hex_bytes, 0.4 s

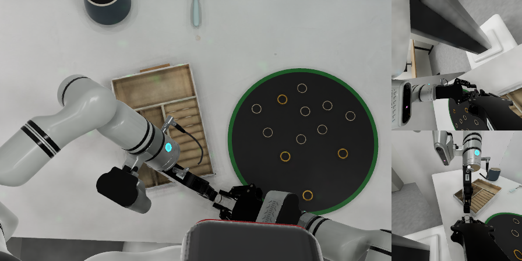R 50 1016 77, -64 70 30, 43 1 90, 18. L 21 998 89, 61 73 -31, -64 68 35, 10. Camera 1067, 0 98 20, 100 0 0

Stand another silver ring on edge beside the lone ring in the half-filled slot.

7FC7F88058077FD808C728048018718187E77BDD53
